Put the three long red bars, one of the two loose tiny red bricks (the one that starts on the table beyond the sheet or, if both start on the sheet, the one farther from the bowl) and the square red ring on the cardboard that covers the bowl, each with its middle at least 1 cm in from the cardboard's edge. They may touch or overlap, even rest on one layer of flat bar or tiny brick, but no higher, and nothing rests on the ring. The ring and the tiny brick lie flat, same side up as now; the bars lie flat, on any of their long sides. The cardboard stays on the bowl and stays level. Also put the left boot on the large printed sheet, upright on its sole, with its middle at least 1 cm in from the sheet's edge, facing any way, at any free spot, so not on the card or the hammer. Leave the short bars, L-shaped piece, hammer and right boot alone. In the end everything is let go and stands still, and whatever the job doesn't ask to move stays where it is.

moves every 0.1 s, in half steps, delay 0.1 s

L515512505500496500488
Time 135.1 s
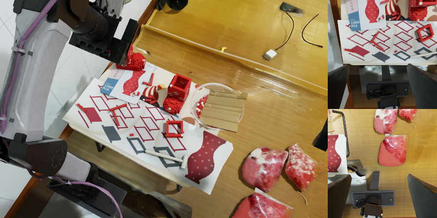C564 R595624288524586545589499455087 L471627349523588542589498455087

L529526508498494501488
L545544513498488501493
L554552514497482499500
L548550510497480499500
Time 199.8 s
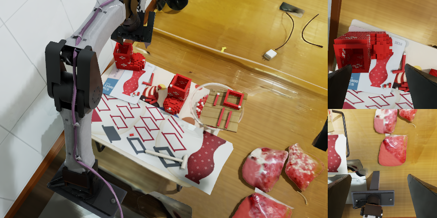C564 R595624288524586545589499455087 L479670396507590543599500485080

L451486506
L458488503504498499500
L473484502
L479488501
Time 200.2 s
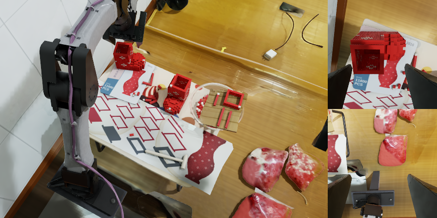C564 R595624288524586545589499455087 L473671398505590542599501487080

L481492501503500497500
L478494500
L478498500499500498500
L478500500
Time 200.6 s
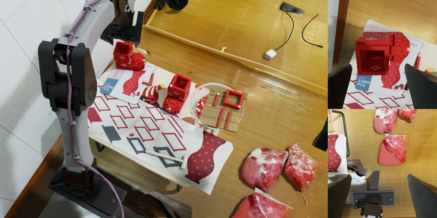C564 R595624288524586545589499455087 L471672398505590542599501487080

L483502500
L487500499
L489502498
L490500497
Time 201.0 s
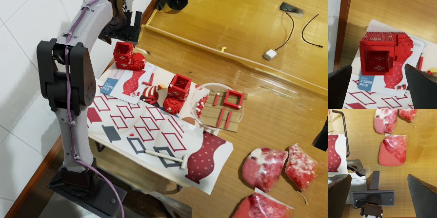C564 R595624288524586545589499455087 L469672398505590542599501486080

L490500497
L490500497
L490500497
L493498498
L497494499
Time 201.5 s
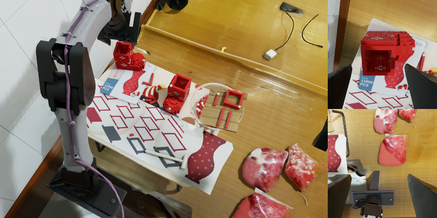C564 R595625288524586545589499455087 L468673398506591541599500487080

L500492500
L500492500
L500492500
L500492500
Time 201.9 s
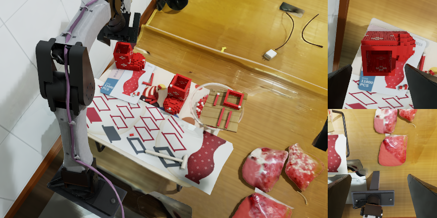C564 R595625288524586545589499455087 L468673398506591541599500486080

L500490500
L500492500
L500494500
hold
hold
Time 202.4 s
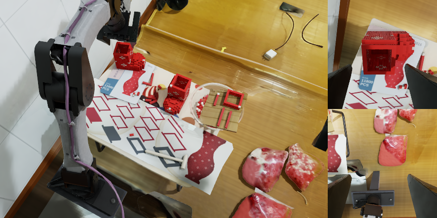C564 R595625288524586545589499455087 L468672398506590542599500486080

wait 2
L504520500494502500500
L510536503490504502500
L509556501486504503500
L509574501482504503500
L507570502482504503500
L506564500484502502500
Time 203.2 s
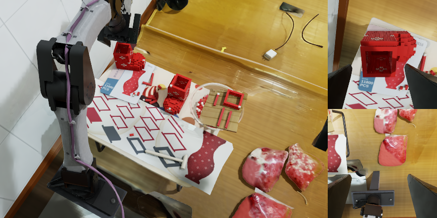C564 R595625288524586545589499455087 L468676398506592539599500486080

L507550502488502502500
L509540501490502502500
L507540502490502502500
L507538502490502502500
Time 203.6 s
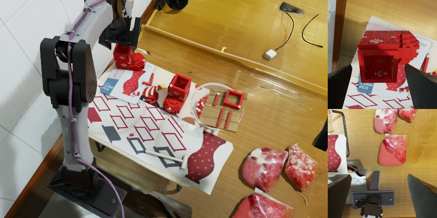C564 R595625288524586545589499455087 L468678398506593537599500486080

L507536502492502501500
L507534502492502501500
L507532502492502501500
L505526502494502500462
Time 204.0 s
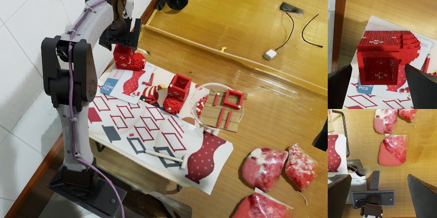C564 R595625288524586545589499455087 L468681397505594535599500486080

L505512502496502500462
L503498503500502500479
L503496503502500499488
L503496501502500499488
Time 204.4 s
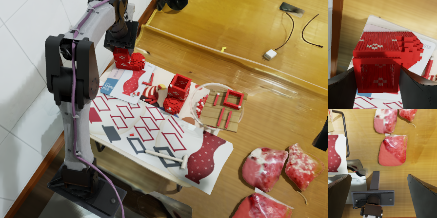C564 R595625288524586545589499455087 L468683397505594533599500485055

L503496501502500499488
L503490501
L503482503504500499490
L503470503508500499490
L503458503510500498490
L503450503512500498490
L503438503516500496490
L503438503516500496490
L503440503514500497490
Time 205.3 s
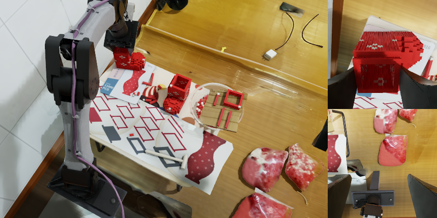C564 R595625288524586545589499455087 L469682398506594534599500485055

L501446502514500497490
L501450502512500498490
L501450502512500498490
L501450502513500500490
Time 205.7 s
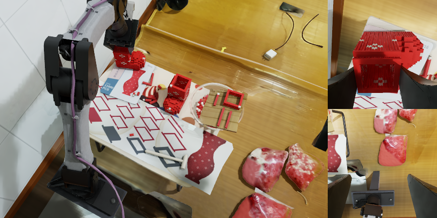C564 R595625288524586545589499455087 L469681398506594535599499485055

L501456502510500498490
L500472500506500500490
L502492499
L500504500
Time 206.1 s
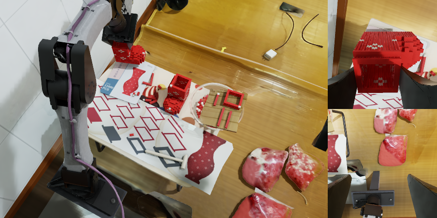C564 R595625288524586545589499455087 L469675398507591540599499485055

L500506500
L500506500
L500506500
L500506500
L498504501
L498506501
L498506501
L498506501
L498506501
L498506501
L498506501
L498506501
L498506501
L500506500
L500506500
L485496484500498500490
L474488469
L462478444502498499490
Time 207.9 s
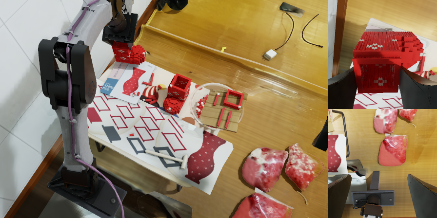C564 R595625288524586545589499455087 L469676397506592538599499485055

L454458428508498499490
L451442427513498500490
L457444424515500499490
L461462419510500498490
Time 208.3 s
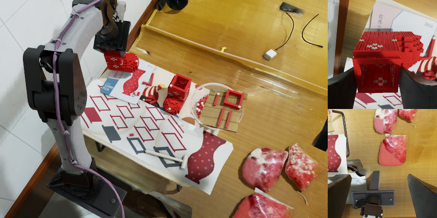C564 R595625288524586545589499455087 L462671386505591541599501486055

L462480412
L473488435
L478494436506502498490
L477500427506502498490
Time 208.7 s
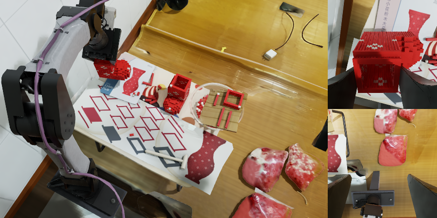C564 R595625288524586545589499455087 L457668375504590543599502486055

L472504408
L480498435505502496490
L483506438505502496490
L485522431
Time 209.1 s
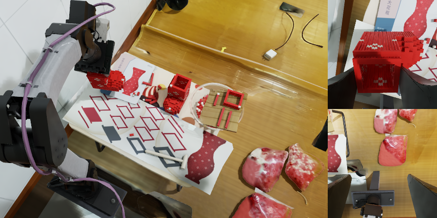C564 R595625288524586545589499455087 L453668364504590544599503486055

L482532413
L488520434
L491526448501502497490
L494534455497502497490
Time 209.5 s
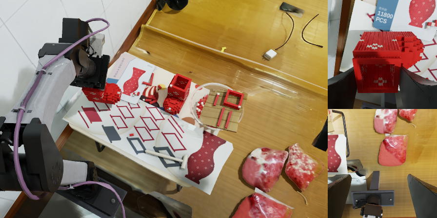C564 R595625288524586545589499455087 L450672354503590544599503486055

L494544451492502496490
L495538457492502496490
L497530465496502495490
L499520475
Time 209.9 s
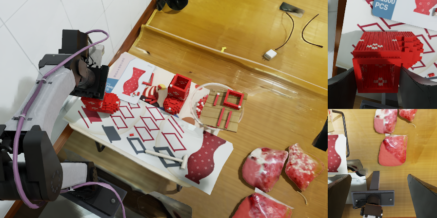C564 R595625288524586545589499455087 L449678348503592539599503486055

L501520480496500495490
L502522482494500496490
L503526484492500496490
L502532482490500495490
L501538480488500496490
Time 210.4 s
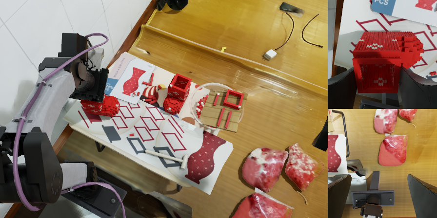C564 R595625288524586545589499455087 L449679347503592538599502486055

L501536480488500496490
L502528482492500495490
L503522484494500496490
L503520486494500496490
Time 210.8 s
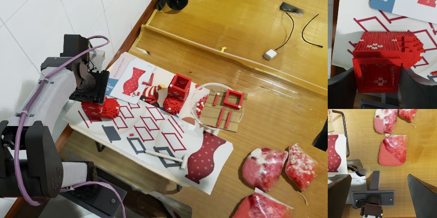C564 R595625288524586545589499455087 L449681346503593535599502485055

L501520487494500496490
L501520487494500496490
L502516489
L502508493
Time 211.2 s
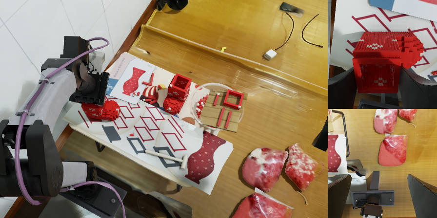C564 R595625288524586545589499455087 L449683345504594533599501486055

L501504497
hold
hold
hold
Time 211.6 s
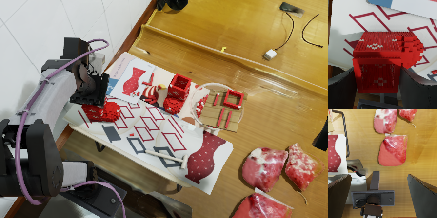C564 R595625288524586545589499455087 L449683344505594533599500485055

hold
L500500500500500500533
L500498500500500500533
L500498500500500500523
hold
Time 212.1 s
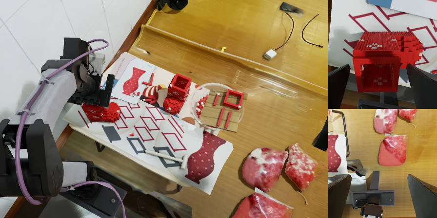C564 R595625288524586545589499455087 L449683344505594533599499485087

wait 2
L500488500506500500500
L501478502511500500500
L500452504523500500500
L500430506532500501500
L505428507532500501500
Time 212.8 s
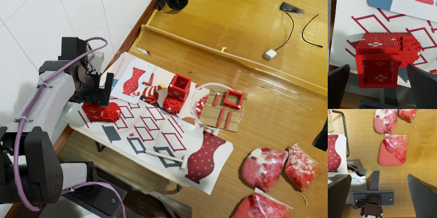C564 R595625288524586545589499455087 L449678345505591542599501485087

L511436507527500498500
L533450524512490491500
L550454543501482485500
L546462543498480484500
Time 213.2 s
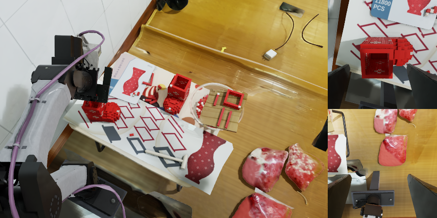C564 R595625288524586545589499455087 L453670348508587549599499487087

L549476544494474485500
L556482545488470485500
L564482555487470483500
L565490554486466486500
